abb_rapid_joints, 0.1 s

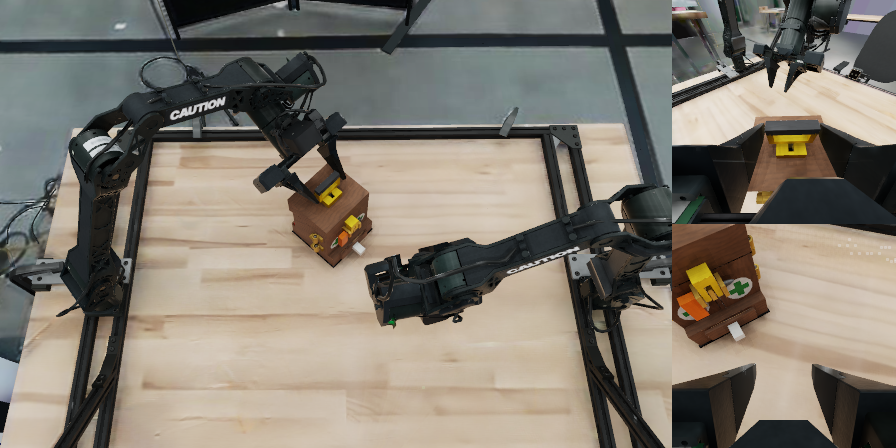R joints 10 105 72 -53 40 -96, 46 -101 116, 62 19 -76, 27 -96 -2, 44. L joints 40 118 95 -58 59 81, 155 42 177, -61 -61 -50, -71 70 0, 62. Camera -309 19 1022, 42 1 -91, -1 -100 -1
T_ROB_R: MoveAbsJ [10.0,104.7,72.0,-52.6,39.7,-96.4], vmax, fine, tool0;
T_ROB_R: g_MoveTo 44.2;
T_ROB_L: MoveAbsJ [40.5,117.8,94.8,-58.1,59.0,80.5], vmax, fine, tool0;
T_ROB_L: g_MoveTo 62.1;

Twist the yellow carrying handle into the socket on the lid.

T_ROB_R: g_MoveTo 43.9;
T_ROB_L: MoveAbsJ [42.2,117.8,96.4,-62.3,59.1,83.3], vmax, fine, tool0;
T_ROB_L: g_MoveTo 63.2;
